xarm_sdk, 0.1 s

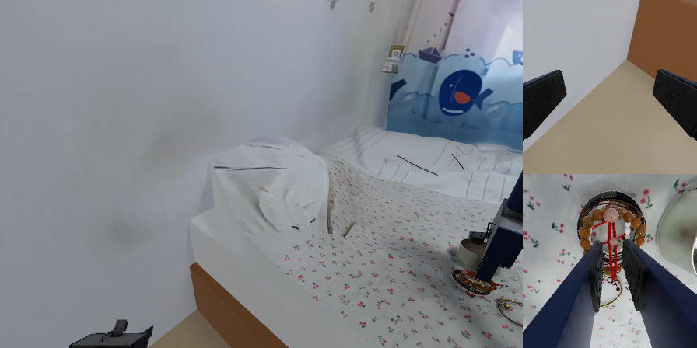R 547 -542 75, 0 -1 -100, 72 -70 1, 17. L 572 388 -200, 73 1 -68, 1 -100 -1, 86. Base. Camera 107 -1 561, 90 0 -44, 0 -100 0
right.set_servo_cartesian([546.7, -542.5, 74.5, 179.7, 0.2, 45.8])
right.set_gripper_position(170)
left.set_servo_cartesian([572.2, 387.8, -200.1, -179.2, -47.3, 0.0])
left.set_gripper_position(850)
base.move(0.0, 0.0, 0.0)

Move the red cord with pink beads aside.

right.set_servo_cartesian([547.3, -542.4, 70.4, 179.7, 0.2, 45.8])
right.set_gripper_position(171)
left.set_servo_cartesian([572.1, 388.0, -200.1, -179.2, -47.3, 0.1])
